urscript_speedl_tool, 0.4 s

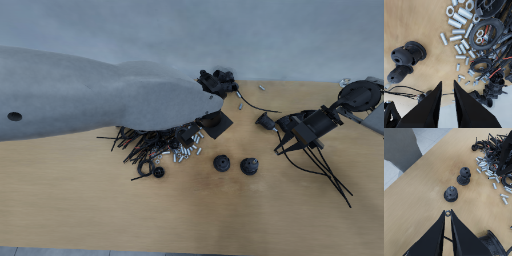R 245 479 150, -60 71 -37, -51 1 86, 12. L 64 494 227, 20 98 9, -62 5 78, 24. Base. Head 0 62. Camera 573, -1 91 42, 100 1 0

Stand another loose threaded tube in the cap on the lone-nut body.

speedl(in_tool([0.000, 0.000, 0.000, 0.00, 0.00, 0.00]), a=5) # right
rq_move(255) # right
speedl(in_tool([0.011, 0.046, 0.044, -0.06, -0.10, 0.11]), a=5) # left
rq_move(188) # left
set_base([0.000, 0.000, 0.000])
set_head([0.00, 0.00])
